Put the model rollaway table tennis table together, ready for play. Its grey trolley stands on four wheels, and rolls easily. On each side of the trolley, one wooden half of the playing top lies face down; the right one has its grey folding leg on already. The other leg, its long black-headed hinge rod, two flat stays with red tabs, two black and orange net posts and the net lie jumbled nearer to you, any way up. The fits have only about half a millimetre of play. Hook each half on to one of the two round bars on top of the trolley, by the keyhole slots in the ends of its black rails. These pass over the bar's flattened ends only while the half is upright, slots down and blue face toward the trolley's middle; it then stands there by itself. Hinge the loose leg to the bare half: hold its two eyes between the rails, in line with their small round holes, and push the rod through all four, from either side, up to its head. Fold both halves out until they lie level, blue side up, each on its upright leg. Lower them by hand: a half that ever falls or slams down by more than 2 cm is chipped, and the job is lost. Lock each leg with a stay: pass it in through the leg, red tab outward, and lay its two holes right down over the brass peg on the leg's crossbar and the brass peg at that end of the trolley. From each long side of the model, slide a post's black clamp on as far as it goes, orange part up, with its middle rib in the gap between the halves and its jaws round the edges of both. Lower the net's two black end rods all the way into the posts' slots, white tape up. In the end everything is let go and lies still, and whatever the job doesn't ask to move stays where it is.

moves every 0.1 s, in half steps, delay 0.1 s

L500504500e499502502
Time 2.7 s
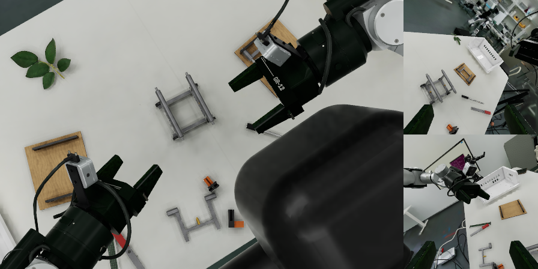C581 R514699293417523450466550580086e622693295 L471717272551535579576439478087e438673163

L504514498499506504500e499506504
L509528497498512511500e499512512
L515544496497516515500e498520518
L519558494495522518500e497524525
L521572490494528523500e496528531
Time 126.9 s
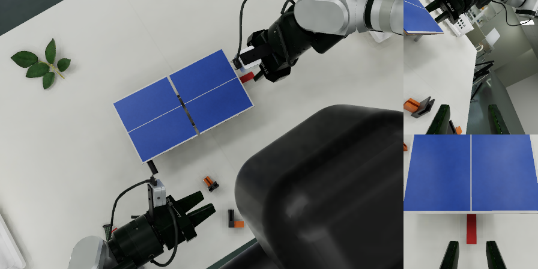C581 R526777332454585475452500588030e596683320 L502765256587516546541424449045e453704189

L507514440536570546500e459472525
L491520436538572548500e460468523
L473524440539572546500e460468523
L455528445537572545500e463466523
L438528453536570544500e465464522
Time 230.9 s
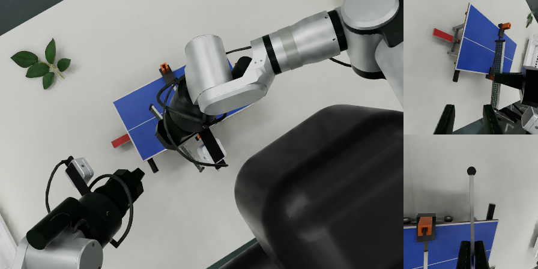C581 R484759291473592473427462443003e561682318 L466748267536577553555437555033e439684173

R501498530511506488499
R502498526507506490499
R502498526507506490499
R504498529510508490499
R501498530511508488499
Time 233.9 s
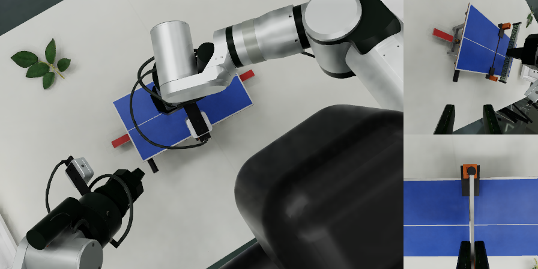C581 R487761312499600500412499453003e546674315 L466748267536577553555437555033e439684173

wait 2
R502504501
R502508501
R502508501
R500508500
R500508500
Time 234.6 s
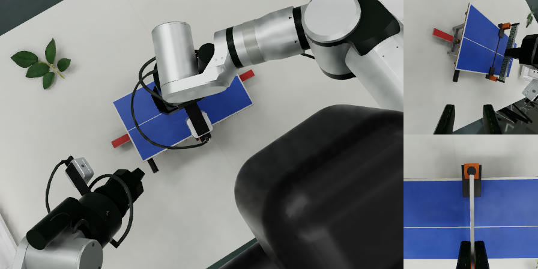C581 R487763312499600500412499453003e546675315 L466748267536577553555437555033e439684173

R500508500
R500508500
R500506500
R501506498
R500506500
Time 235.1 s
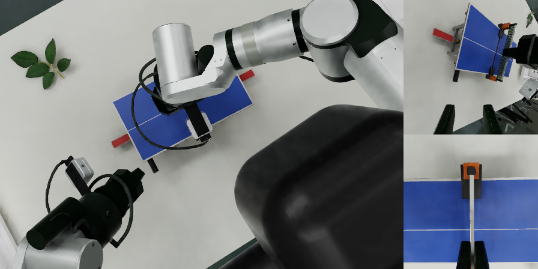C581 R487764312499600500412499453003e546676314 L466748267536577553555437555033e439684173

hold
hold
hold
hold
R500504500
R500506500
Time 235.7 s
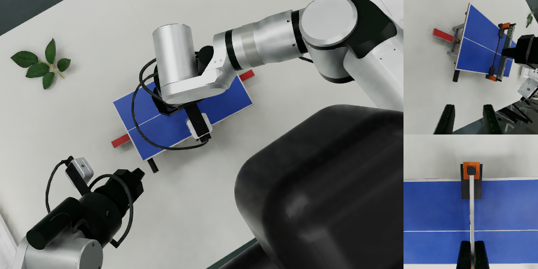C581 R487765312499600500412499453003e546676314 L466748267536577553555437555033e439684173

R500506500
R500506500
R500508500
R500508500
R500508500
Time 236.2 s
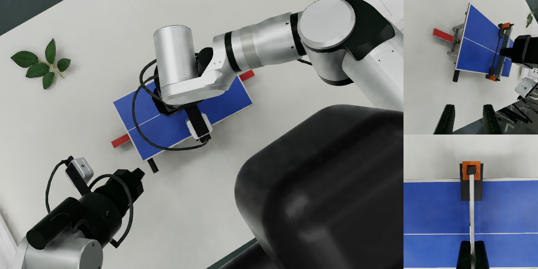C581 R487767312499600500412499453003e546677313 L466748267536577553555437555033e439684173

R500504500
R502504501
R500506500
R500508500
R500508500
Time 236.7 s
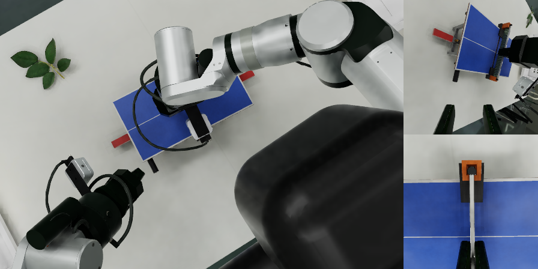C581 R487768312499600500412499453003e545678312 L466748267536577553555437555033e439684173

R502506501
R500506500
hold
hold
hold
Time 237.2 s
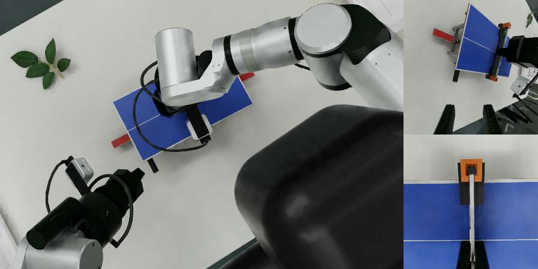C581 R487769312499600500412499453003e545679312 L466748267536577553555437555033e439684173

hold
R500500500500500500519
R500500500500500500519
R500500500500500500514
hold
hold
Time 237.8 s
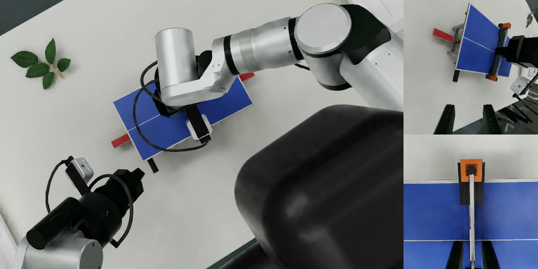C581 R487769312499600500412499453020e545679312 L466748267536577553555437555033e439684173

hold
hold
R500488500500500500540
R500476500500500500540
R499470502500500500527
R499468502500500500508
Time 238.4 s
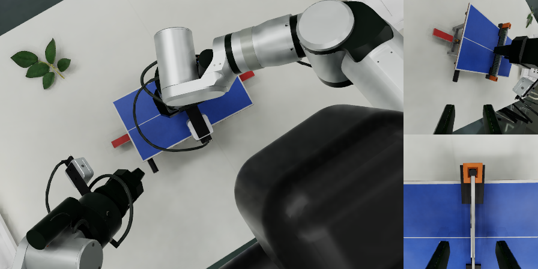C581 R487767312499600500412500452056e546677313 L466748267536577553555437555033e439684173

R499466502
R498466503
R496468502
R497470501
R497470501
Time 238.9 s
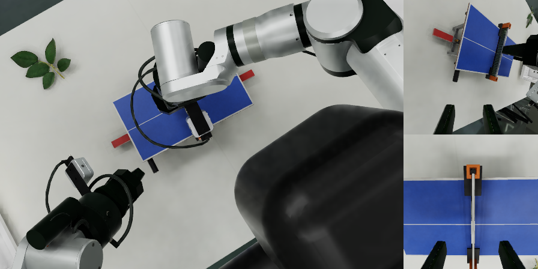C581 R487760312500600500412500452060e547674315 L466748267536577553555437555033e439684173

R499482502
R499492502
hold
hold
hold
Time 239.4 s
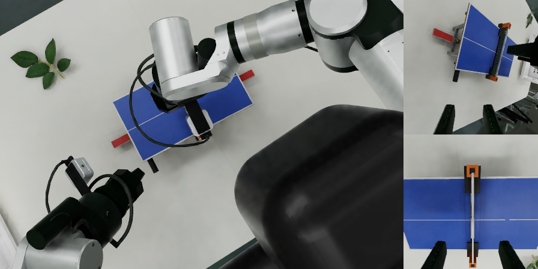C581 R487757312499600500412500452060e547672316 L466748267536577553555437555033e439684173

hold
hold
hold
hold
hold
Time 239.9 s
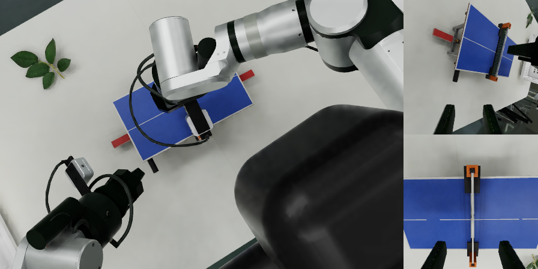C581 R487757312499600500412500452060e547672317 L466748267536577553555437555033e439684173

hold
hold
hold
hold
hold
